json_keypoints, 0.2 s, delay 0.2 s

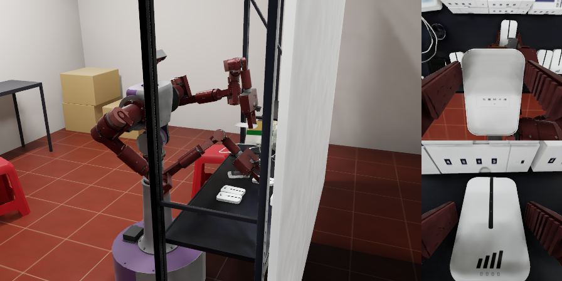R 622 -50 20, 77 -6 -64, -7 -100 1, 70. L 544 11 272, 18 0 -98, 0 -100 0, 62. Camera 938 -1681 816, -32 88 -34, 94 34 0
{"right": {"points": [529.9, -42.7, 96.3, 625.0, -5.3, 19.0, 618.7, -95.1, 20.2]}, "left": {"points": [522.7, 11.0, 390.2, 543.8, -30.1, 272.1, 543.8, 52.0, 272.0]}}

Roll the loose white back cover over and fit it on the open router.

{"right": {"points": [522.5, -42.2, 104.1, 617.5, -6.1, 26.8, 611.4, -93.3, 28.0]}, "left": {"points": [522.9, 10.9, 390.2, 543.8, -26.8, 272.0, 543.8, 48.7, 272.1]}}
